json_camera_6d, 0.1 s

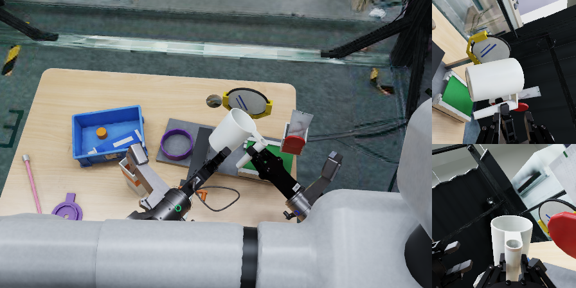R 88 13 1045, -67 -73 12, 46 -28 84, 20. L 12 28 982, 60 -58 55, 35 -43 -83, 35. Camera 1115, 0 -49 -87
{"right": {"position": [0.088, 0.013, 1.045], "rotation": [0.581, -0.624, -0.522, 0.457, -0.280, 0.844], "gripper": 0.020}, "left": {"position": [0.012, 0.028, 0.982], "rotation": [-0.716, -0.696, 0.058, 0.349, -0.428, -0.833], "gripper": 0.035}}

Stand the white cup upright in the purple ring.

{"right": {"position": [0.088, 0.012, 1.045], "rotation": [0.392, -0.492, -0.778, 0.627, -0.477, 0.617], "gripper": 0.000}, "left": {"position": [0.010, 0.016, 0.977], "rotation": [-0.733, -0.679, 0.044, 0.345, -0.427, -0.836], "gripper": 0.031}}
